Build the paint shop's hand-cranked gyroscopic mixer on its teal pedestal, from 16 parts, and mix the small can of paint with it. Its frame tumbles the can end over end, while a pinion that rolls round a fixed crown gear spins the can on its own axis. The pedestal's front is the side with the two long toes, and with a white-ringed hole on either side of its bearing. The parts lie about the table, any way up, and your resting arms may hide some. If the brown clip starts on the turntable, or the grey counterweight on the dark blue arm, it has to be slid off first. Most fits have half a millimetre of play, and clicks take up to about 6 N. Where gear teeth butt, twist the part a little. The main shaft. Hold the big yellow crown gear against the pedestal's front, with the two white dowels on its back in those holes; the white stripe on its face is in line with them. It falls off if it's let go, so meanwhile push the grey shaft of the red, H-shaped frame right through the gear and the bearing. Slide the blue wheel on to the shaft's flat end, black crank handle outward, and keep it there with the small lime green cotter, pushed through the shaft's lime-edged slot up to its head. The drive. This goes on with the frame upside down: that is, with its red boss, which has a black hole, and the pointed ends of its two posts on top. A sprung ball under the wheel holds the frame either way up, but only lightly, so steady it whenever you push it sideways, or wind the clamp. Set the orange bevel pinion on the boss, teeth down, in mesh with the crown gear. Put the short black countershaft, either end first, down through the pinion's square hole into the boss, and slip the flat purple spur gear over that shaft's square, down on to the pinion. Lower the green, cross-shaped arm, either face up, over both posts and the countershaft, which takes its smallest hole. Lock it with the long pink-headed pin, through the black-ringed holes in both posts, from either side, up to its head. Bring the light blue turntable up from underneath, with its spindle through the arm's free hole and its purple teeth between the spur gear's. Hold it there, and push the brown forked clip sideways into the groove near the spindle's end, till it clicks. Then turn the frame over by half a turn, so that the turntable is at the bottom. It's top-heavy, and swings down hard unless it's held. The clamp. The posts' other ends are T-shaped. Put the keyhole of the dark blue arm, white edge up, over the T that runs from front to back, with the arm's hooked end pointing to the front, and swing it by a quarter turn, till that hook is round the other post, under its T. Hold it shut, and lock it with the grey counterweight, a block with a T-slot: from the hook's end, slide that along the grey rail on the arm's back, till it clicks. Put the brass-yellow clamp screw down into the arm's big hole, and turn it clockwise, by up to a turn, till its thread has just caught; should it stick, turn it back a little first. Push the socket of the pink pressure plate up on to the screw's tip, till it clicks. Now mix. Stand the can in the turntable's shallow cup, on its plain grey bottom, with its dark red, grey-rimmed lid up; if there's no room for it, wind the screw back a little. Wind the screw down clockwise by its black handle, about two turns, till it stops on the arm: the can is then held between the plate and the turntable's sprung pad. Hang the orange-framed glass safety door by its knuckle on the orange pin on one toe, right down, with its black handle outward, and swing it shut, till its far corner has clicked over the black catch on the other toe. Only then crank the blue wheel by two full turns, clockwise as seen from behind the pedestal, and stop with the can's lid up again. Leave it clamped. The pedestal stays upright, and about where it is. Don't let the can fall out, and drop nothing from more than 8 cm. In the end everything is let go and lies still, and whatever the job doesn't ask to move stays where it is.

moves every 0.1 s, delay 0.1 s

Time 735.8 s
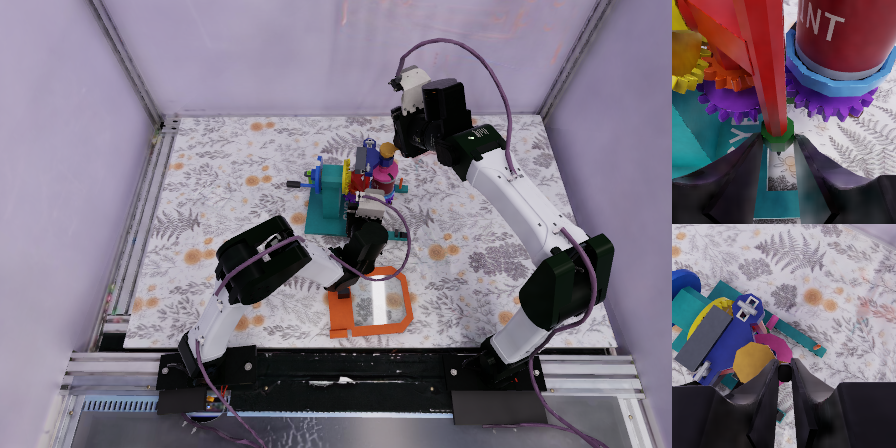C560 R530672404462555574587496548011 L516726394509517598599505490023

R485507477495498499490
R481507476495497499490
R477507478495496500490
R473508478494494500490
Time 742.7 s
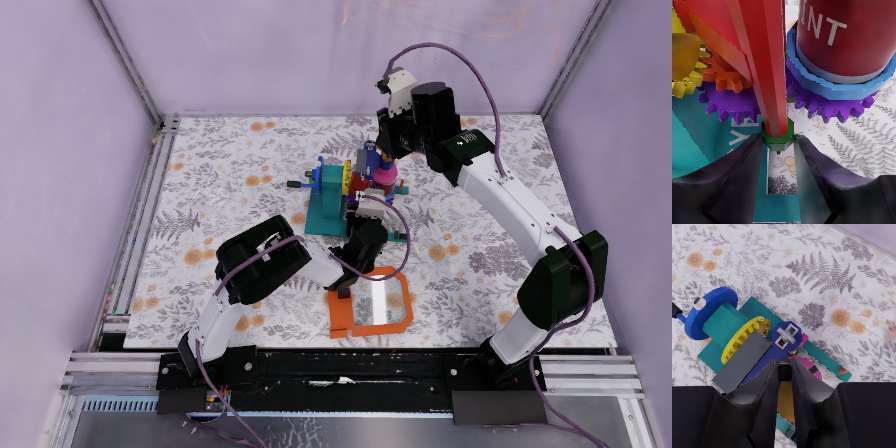C560 R520671403451549572583500556011 L516727394510518598599505489023

R513508477494506493490
R512508480494507493490
R510508488496507494490
R505507497498507495490
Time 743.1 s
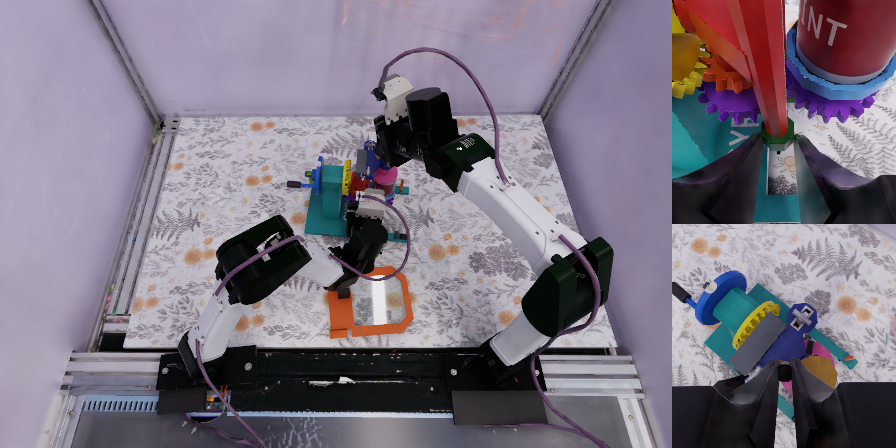C560 R520672398452553570583500556011 L516727394510518598599505489023

R501506502499506496490
R497506505499505497490
R495506510499504498490
R494506513499504499490
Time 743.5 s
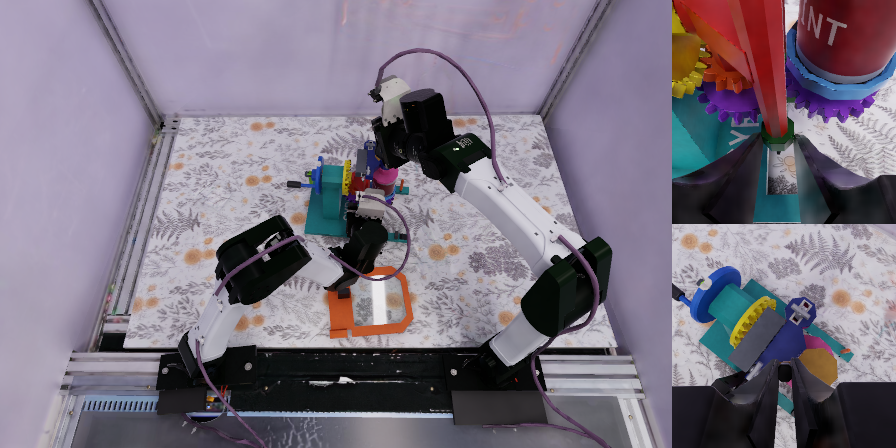C560 R520672398457555572585498553011 L516727394510518598599505489023

R494506512499503499490
R496506512
R497506511
R498506512
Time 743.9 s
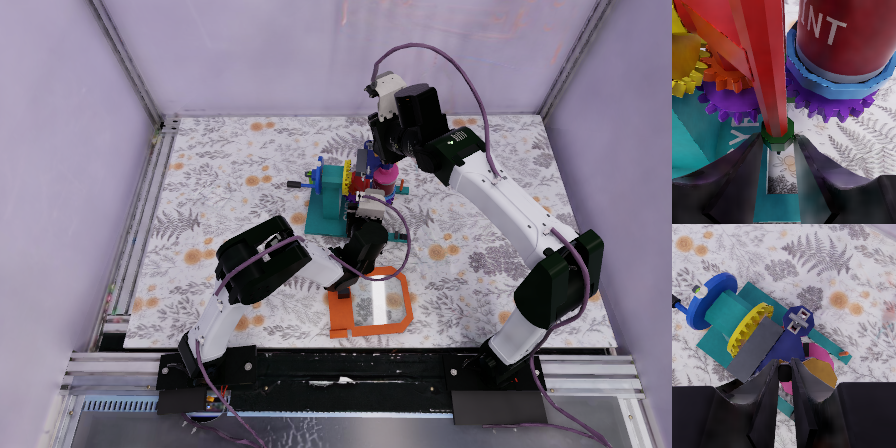C560 R519672400458556572586497552011 L516727394510517598599505489023

R498506513
R499506514
R499506514
R499506512
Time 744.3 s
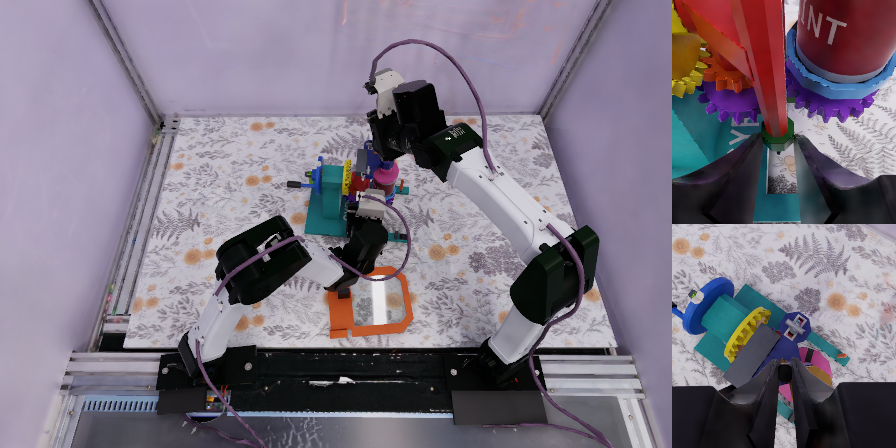C560 R519672402459556572586497551011 L516727394510517598599505489023

R498506510
R497506508
R497506508
R497506508
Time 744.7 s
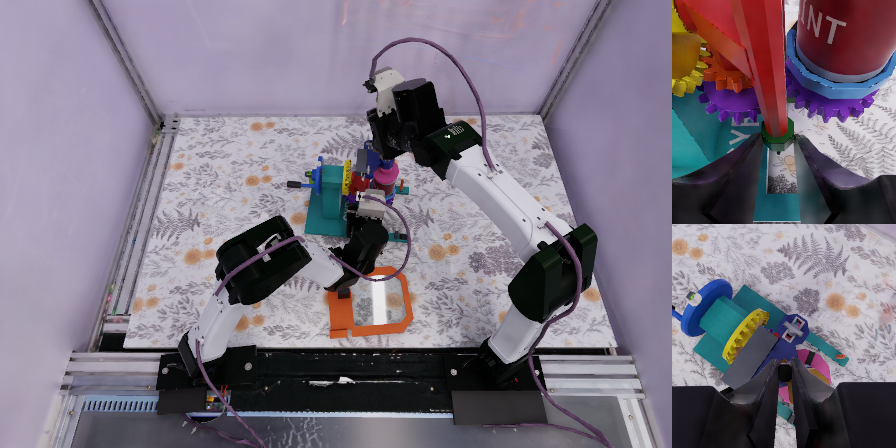C560 R519672403459556572586497551011 L516727394510517598599505489023

R497506508
R497506508
R497506508
R497506508
R497506508
R497506508
R497506508
R497506508
R497506508
R499503505
R500500502500500500490
R501500503
R501500506
R503500508
R504500510
R506500512
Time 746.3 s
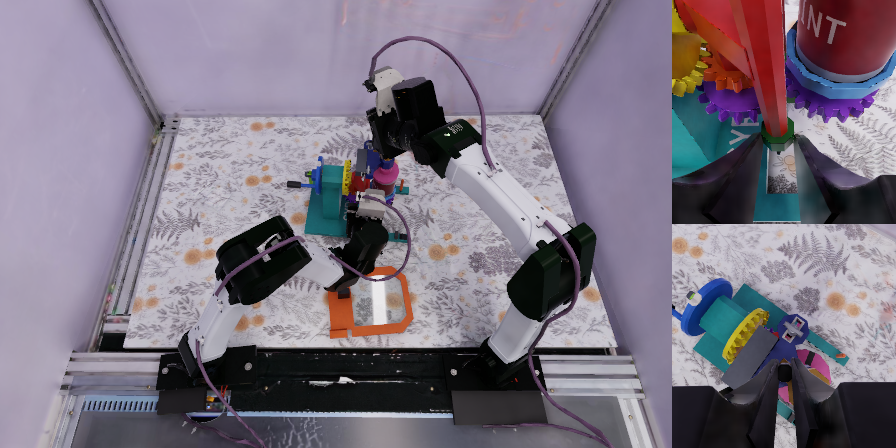C560 R519672403459557571586498551012 L516727394510517598599505489023

R508500514
R510500515
R512500516503501499490
R514500516503501499490
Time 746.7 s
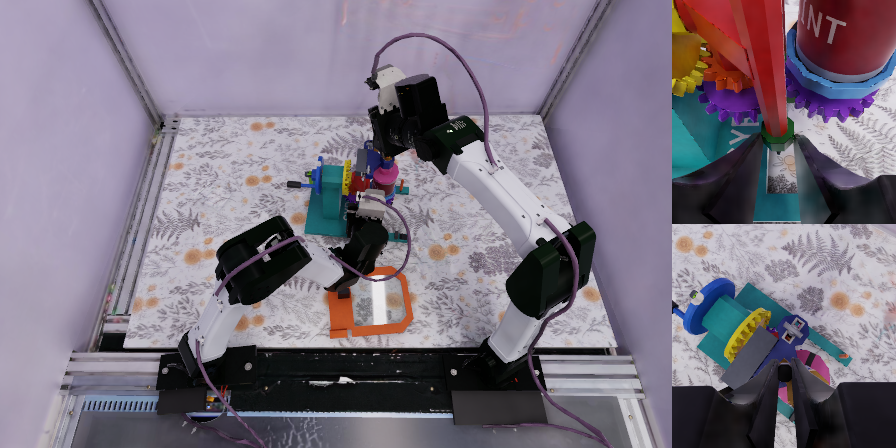C560 R519672403457558569585501553011 L516727394510517598599505489023

R515500516504502498490
R518501516504502498490
R520501516504503497490
R523501515504504497490
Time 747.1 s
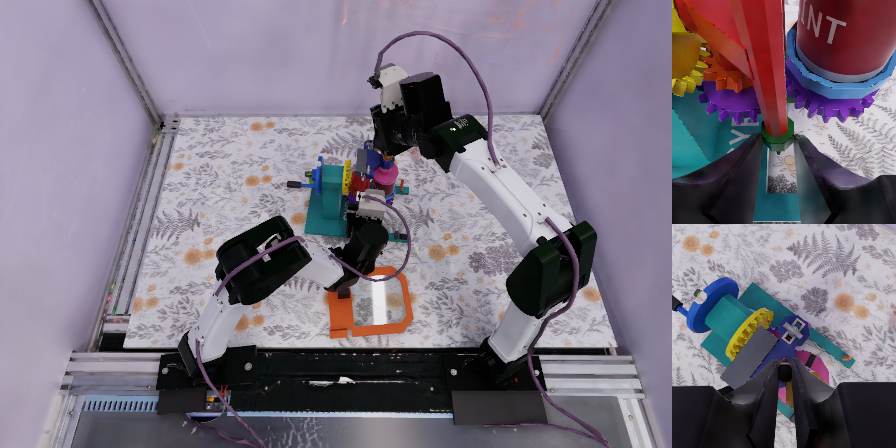C560 R519672404454558567583503555011 L516727394510517598599505489023

R525501514504505496490
R527502511504505496490
R529502509504506495490
R529503507504506495490
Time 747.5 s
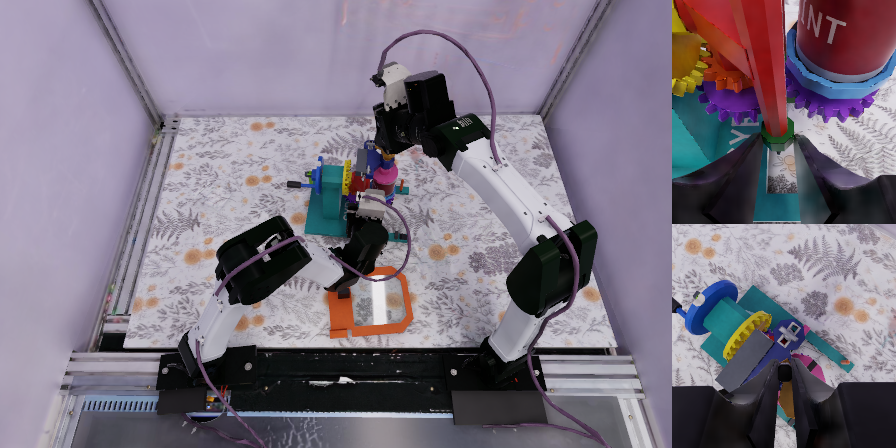C560 R520672405452556568583503556012 L516727394510517598599505489023

R529502504503506494490
R527503502502505494490
R526503500501505494490
R523502498501504494490
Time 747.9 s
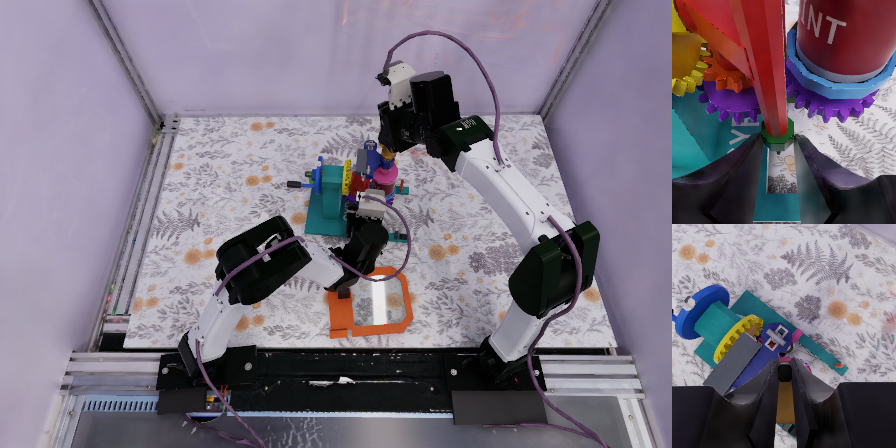C560 R523672407453555570584502554011 L516727394510517598599506489023

R520502497501504494490
R515502495501502495490
R512501496501502496490
R510501496501501496490
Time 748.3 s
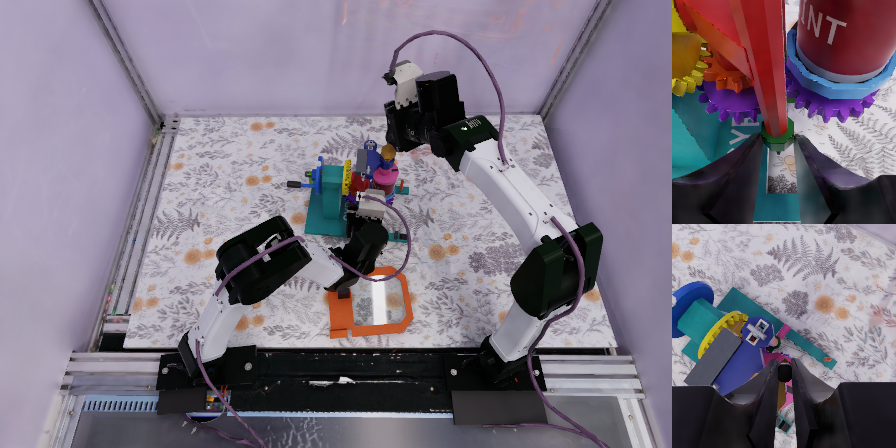C560 R526672407457556571586500551012 L516727394510517598599506489023

R509501497501501497490
R509500497501501497490
R508500497501501497490
R508500497501501497490
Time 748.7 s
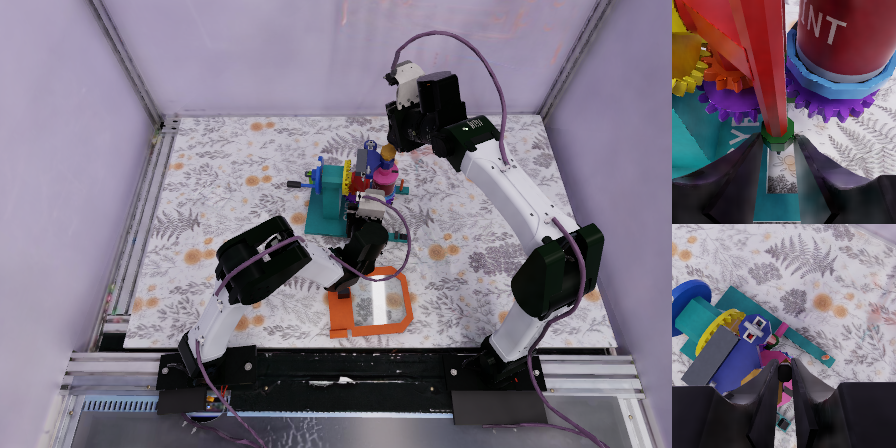C560 R527672407457556571586500551012 L516727394510517598599506489023

R508500498501501497490
R508500498501501497490
R507500498501501497490
R507500498501501497490
R508500498501501497490
R507500498501501497490
R508500498501501497490
R507500498501501497490
R504500499501500499490
R501501500500500500490
R503500499
R505500498
R508501497
R509501494
R509502491
R509502489
R507501492
R505501492
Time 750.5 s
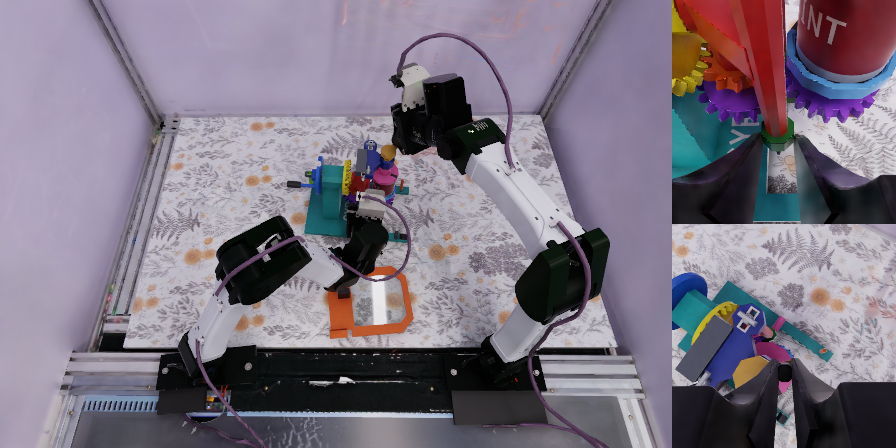C560 R530673405458557571586501550012 L516727394510517598599506489023

R504501491
R503501492
R502501493
R500500494
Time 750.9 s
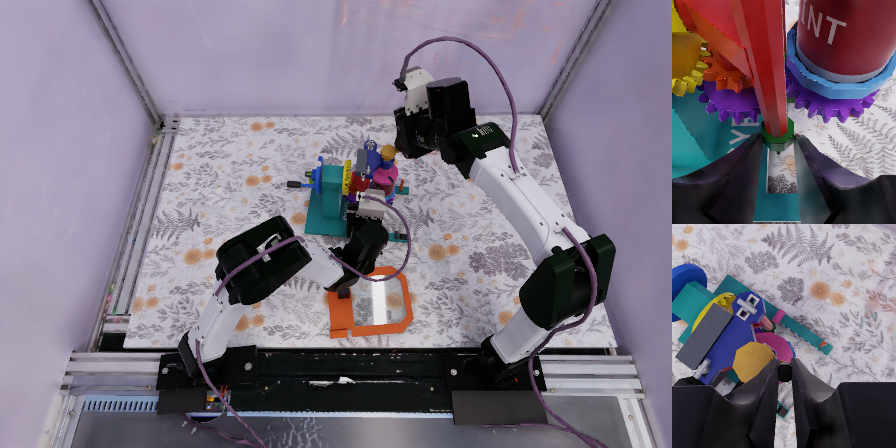C560 R531673403458557571586501550012 L516727394510517598599505489023

R500500495
R499500495
R499500496
R499500497
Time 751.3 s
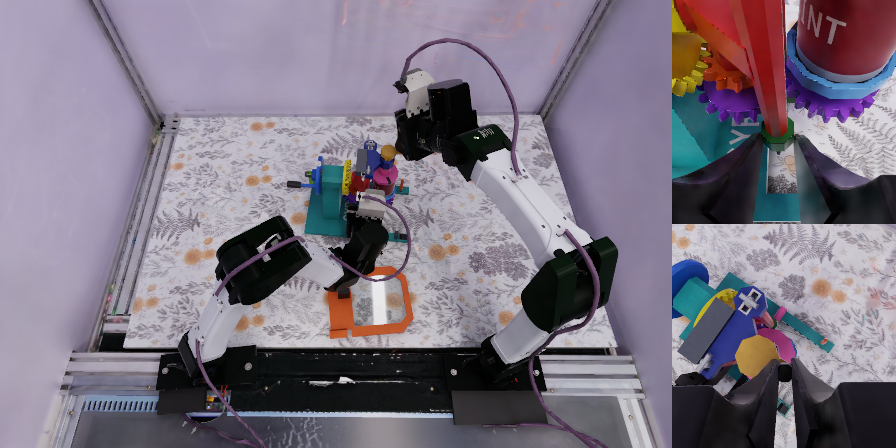C560 R531673402458557571586501551012 L516727394510517598599505489023

R499500498
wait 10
R499500499501500500490
R499501499500500500490
R499500497
R499500496
R498500493
R497501491
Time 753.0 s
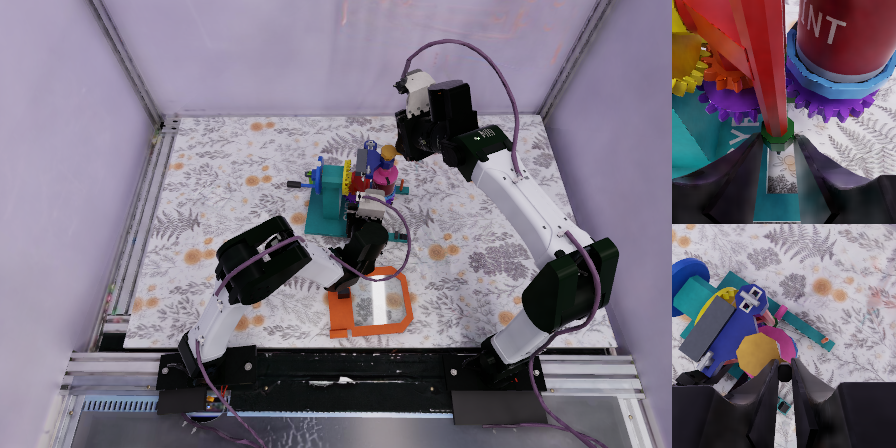C560 R531673402458557570586502550012 L516726394510517598599505489023

R496501489
R494501488
R493501489
R492501491
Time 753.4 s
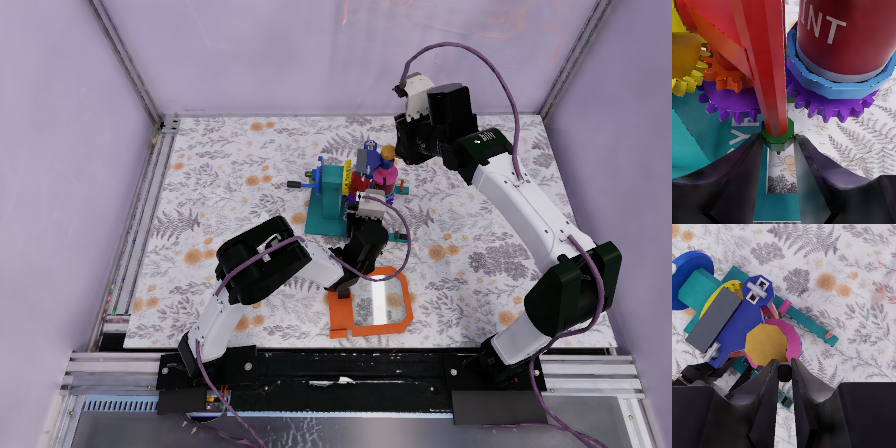C560 R530674399457558569586502551012 L516726394510517598599505489023

R491500493
R491500495
R491500496
R491500497
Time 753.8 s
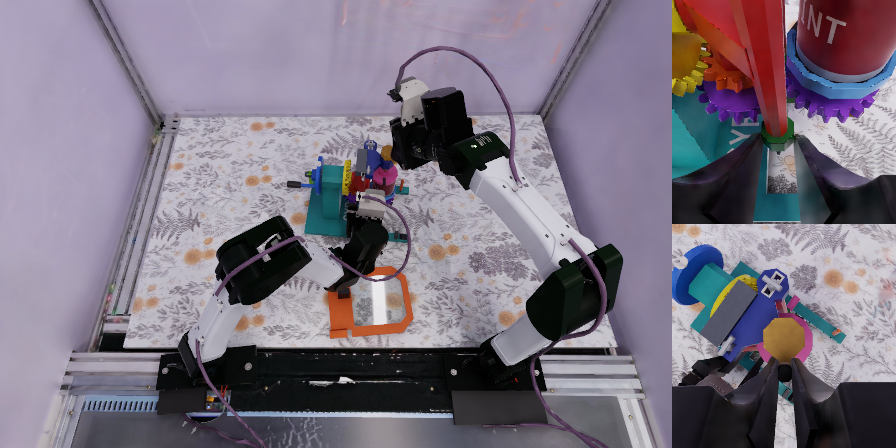C560 R528674396457559569586502552011 L516726394510517598599505489023

R492499499
R492499500
R494499501
R494499501
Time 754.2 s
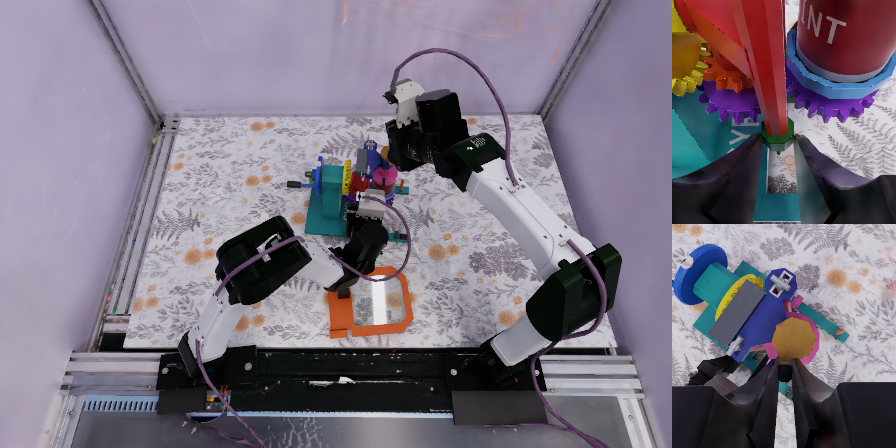C560 R526674396458559569586501551011 L516726394510517598599505489023

R494499501
R494499501
R494499501
R494499501
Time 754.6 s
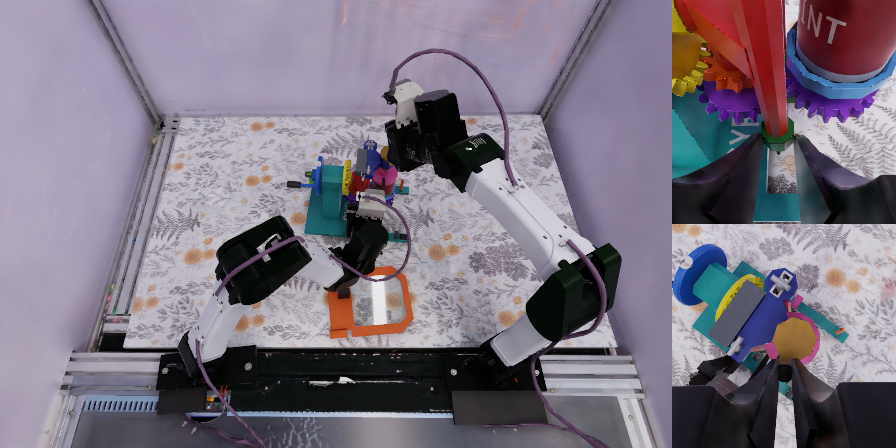C560 R526674396458559569586501551011 L516726394510517598599505489023

R495499502
R497499502
R498499502
R498499502
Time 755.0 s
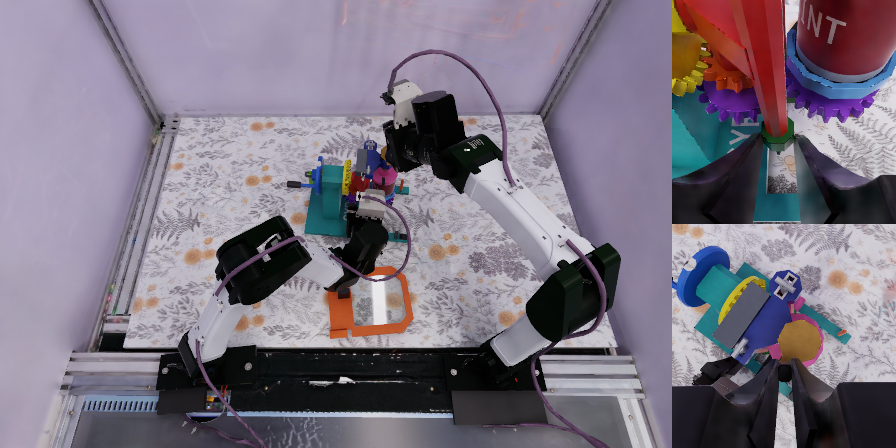C560 R525674395458558570586501551011 L516726394510517598599505489023

R499499502
R499499502
R499499502
R499499502
R499499502
R499499502
R499499502
R499499502
R497499501
R495499500500499501490
R492498500500498502490
R489497500501498502490
R486496501501497503490
